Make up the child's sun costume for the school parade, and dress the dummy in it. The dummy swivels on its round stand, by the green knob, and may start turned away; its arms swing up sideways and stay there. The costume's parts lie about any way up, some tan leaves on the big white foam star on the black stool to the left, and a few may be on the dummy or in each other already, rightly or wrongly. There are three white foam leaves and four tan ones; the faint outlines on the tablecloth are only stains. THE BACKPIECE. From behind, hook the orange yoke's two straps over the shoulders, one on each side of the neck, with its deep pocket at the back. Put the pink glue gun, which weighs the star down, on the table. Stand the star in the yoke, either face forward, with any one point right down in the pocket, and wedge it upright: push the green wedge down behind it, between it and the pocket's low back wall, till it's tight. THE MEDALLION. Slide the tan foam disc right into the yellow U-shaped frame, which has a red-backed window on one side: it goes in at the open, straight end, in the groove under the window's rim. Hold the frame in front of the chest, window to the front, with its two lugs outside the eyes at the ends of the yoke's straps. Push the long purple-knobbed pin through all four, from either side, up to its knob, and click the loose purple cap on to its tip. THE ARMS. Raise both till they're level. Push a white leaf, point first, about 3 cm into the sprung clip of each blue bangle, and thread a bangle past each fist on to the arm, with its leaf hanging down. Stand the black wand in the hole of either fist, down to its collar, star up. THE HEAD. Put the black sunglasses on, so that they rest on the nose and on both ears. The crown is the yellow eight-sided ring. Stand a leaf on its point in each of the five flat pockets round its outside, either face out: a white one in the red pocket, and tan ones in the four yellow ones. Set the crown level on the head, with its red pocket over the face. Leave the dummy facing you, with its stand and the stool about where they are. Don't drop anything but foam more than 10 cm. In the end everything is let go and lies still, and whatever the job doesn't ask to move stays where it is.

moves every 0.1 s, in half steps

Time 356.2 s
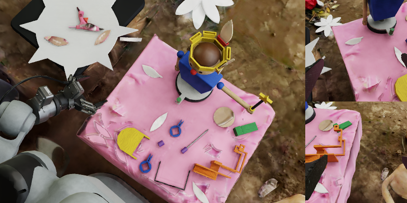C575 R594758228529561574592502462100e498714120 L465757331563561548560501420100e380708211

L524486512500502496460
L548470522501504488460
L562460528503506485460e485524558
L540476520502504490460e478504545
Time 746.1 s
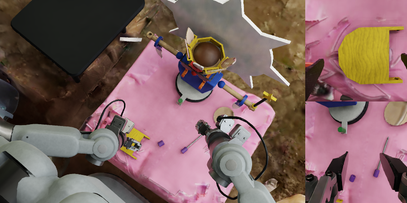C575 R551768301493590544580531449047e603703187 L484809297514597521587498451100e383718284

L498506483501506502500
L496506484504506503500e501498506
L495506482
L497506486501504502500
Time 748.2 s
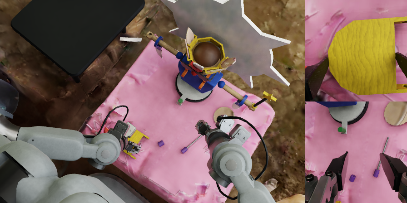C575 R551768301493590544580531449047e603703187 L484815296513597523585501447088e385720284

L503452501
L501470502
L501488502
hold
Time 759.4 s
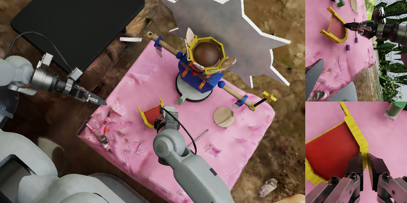C575 R521809315503590543600501492011e578729212 L468768320585547477536415461100e378651308

R498518501e518470534
R504512503
R501512502
R498514501e506482524
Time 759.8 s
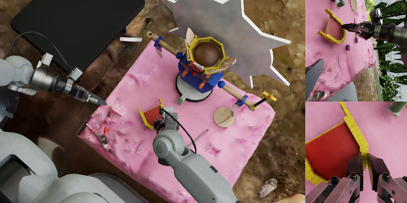C575 R521812315503590543600501492011e581725216 L468768320585547477536415461100e378651308

R499514503e509478529
R504508503
R501504502
hold
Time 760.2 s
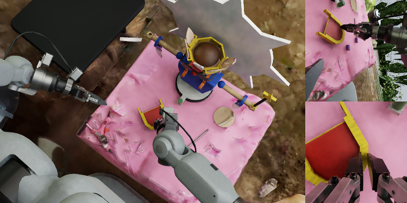C575 R521813315503590543600500492011e582723218 L468768320585547477536415461100e378651308

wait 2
R498506501
R498510501
R500512500
R500514500e501490515
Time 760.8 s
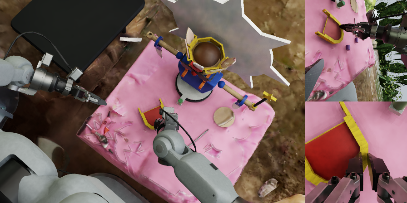C575 R521815316503590543600500492011e582723219 L468768320585547477536415461100e378651308

R499516498e502488517
R503510501
R502508499
R500508500
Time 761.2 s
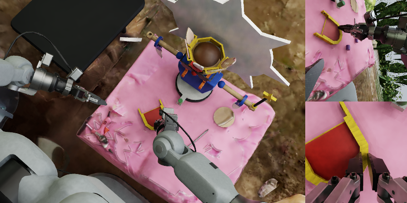C575 R521816316503590543600500492011e582721220 L468768320585547477536415461100e378651308

R500500500
R500500500
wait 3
R500500500500500500518
R500500500500500500518
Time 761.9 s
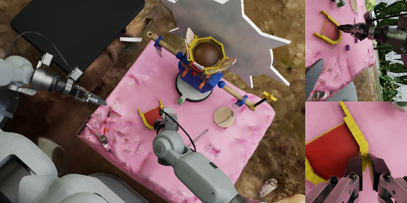C575 R521816316503590543600500492018e582721221 L468768320585547477536415461100e378651308

R500500500500500500515
R500500500500500500505
hold
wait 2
R500486496 L528512497504502503500
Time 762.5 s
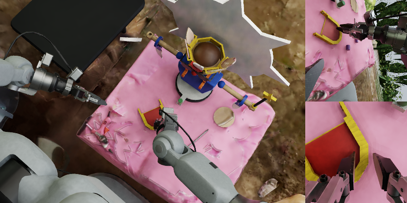C575 R521816316503590543600500492028e582721220 L468769320585548477537416461100e377652308

R500470491 L555522494509504504500
R499460489 L578516489510504502500
R508456480501502502508 L579514491508504503500
R517454468501502502508 L579516491509506504500
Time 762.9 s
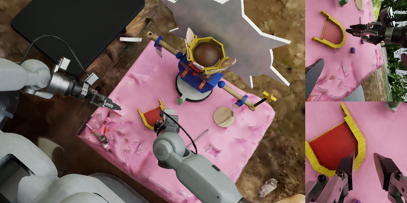C575 R522809312504590543600500491032e585719218 L480775318581554478540421455100e375660307

R522452464500502500505e538470478 L578514493511506503500
R530466457500504500500e537470472 L578512493510504502500
R539482450500506500500 L576514494510504502500
R550496440497508499500 L575514492511504503500
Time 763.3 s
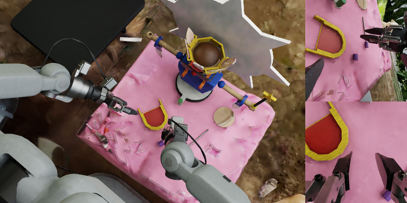C575 R530804303506590542599500487035e592714211 L494781317578559480543426448100e374673304

R529496460 L553504497507502501500
R528496458496504502500 L554502495507502501500
R537496449497506504500 L561516495512502505500
R551496442498510501500 L578512489513502502500
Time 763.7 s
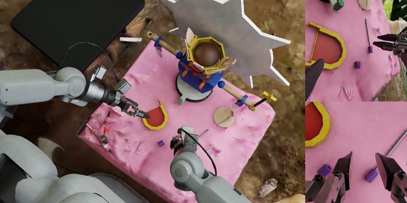C575 R536803296506591540599500484035e597711203 L502784316575563482545431443100e375684303

R530496462 L554502495507502501500
R526496459498504501500 L550506492508500503500
R538496451498506501500 L558518495515500508500
R550496440496508502500 L576514481514502506500
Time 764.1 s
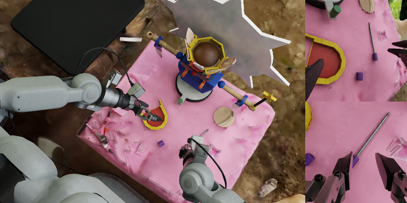C575 R546802286509592539598500478035e601707192 L514788315572569489548440437100e379697301

R527496461 L554504487508502503500
R529496460498506501500 L553506488511500503500
R536494452498506501500 L557516493517498507500
R550496440497508499500 L574512477516500505500
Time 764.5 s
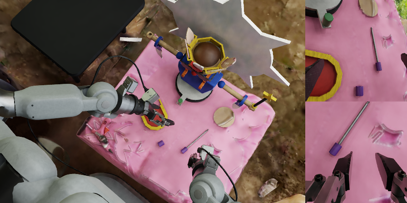C575 R552801279510592538597500475035e603703184 L523791314569573496551447432100e385708300

R531498459e504486451 L551506485511500503500
R529498460498506501500e501486450 L552506487511500503500e545536513
R536494452499506503500 L559516492516498510500e559544514
R551494442498508501500 L575518484518498509500
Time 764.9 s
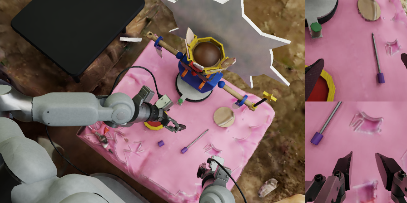C575 R561800268511593536595500470035e604697171 L535794312564577506556459428100e396718301

R532496461498506501500 L552510487512500505500
R528496463498506501500 L547514491512500505500
R537496454498506501500 L556522503517498507500e568536510
R551496442497508499500 L572522492517500507500e584540510
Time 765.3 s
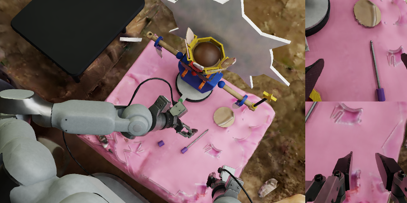C575 R569800260513593534594500465035e604691162 L545798311560579515558470424100e408727301

R531498459497506499500 L548514497512500505500
R529496460498506501500 L547516500510500506500
R536496452498506501500 L553526511515500508500
R554496438496508500500 L569526507515500508500e586522509
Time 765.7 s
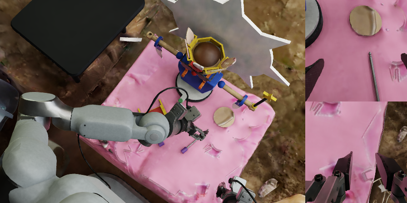C575 R577799251514594532592500461035e603685154 L556802311556580523560480422100e421733301

R531498459e488478459 L543520505510500506500e560506516
R512498485e492496480 L547520512511502503500
L555528519513500507500
L563530517513500507500
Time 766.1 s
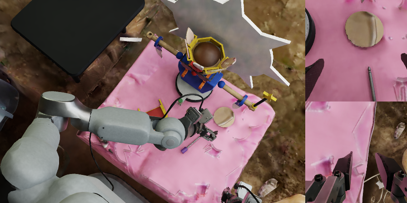C575 R580799248514594531592499460035e602683149 L565807313552580529560489421100e434735302

L542518512509500504500
L530518514507500505500e545494513
L532516513508500503500e544490515
L535512511508502503500
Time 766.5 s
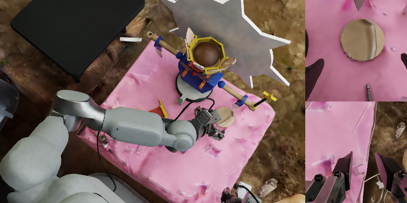C575 R580799248514594531592500460035e602683149 L572811316550580533561495421100e444735303

L526512507506502503500
L523508509
L517506507504500503500
L516504505
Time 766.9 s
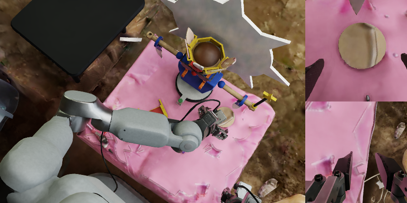C575 R580799248514594531592500460035e602683149 L575813317549580535560498420100e448735303

L517504502503500501500e522490511
L513504504e521488514
L513502504504502500500
L513502504
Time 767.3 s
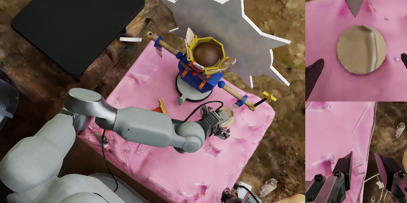C575 R580799248514594531592500460035e602683149 L577814318548579537560500420100e452733304

L512502501
L507498501
L506496499
L505496497
L505496497
L505496497
L505496497
L505496497
L505498497
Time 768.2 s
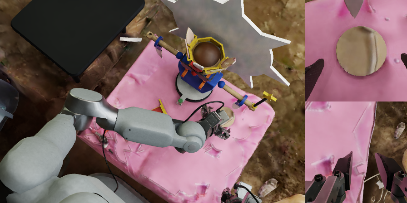C575 R580799248514594531592500460035e602683149 L578814318549579537560500420100e452733304

L505498497
hold
hold
hold
L504504503
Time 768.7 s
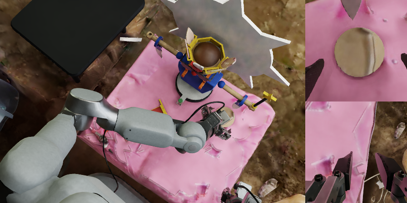C575 R580799248514594531592500460035e602683149 L579814318549579537560500420100e453733304

L505508506
L505510509
L505510509
L505510509
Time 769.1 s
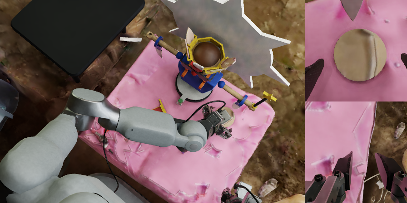C575 R580799248514594531592500460035e602683149 L580815319549579537560500420100e454733304

L505510509e515492508
L505510509e516490510
L506508511
L505510509501498502500
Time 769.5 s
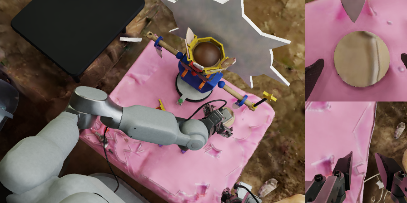C575 R580799248514594531592500460035e602683149 L581817320549579537560500420100e456732305

L504512507
L503512505
L501510506
L502508504
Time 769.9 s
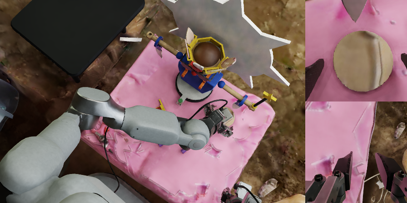C575 R580799248514594531592500460035e602683149 L582819321548579537561501420100e458732305

L501510502
L498512501
L498512501
L497514499
